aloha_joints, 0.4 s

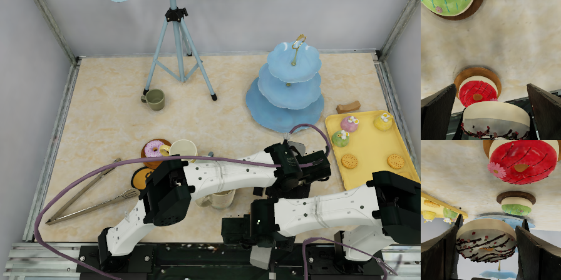R joints 86 85 52 -70 26 -75, 118 -133 99, 39 -22 -89, 30 95 -10, 66. L joints -74 129 116 -66 -16 -56, 155 -139 86, 30 -12 -95, -28 -96 3, 84. Camera -172 9 979, 49 4 -87, 1 -100 -4
[-1.288, 2.249, 2.028, -1.151, -0.273, -0.973, 0.93, 1.506, 1.485, 0.909, -1.222, 0.451, -1.306, 0.74]

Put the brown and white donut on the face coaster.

[-1.298, 2.205, 2.022, -1.150, -0.263, -0.976, 0.76, 1.506, 1.485, 0.909, -1.219, 0.449, -1.306, 0.71]
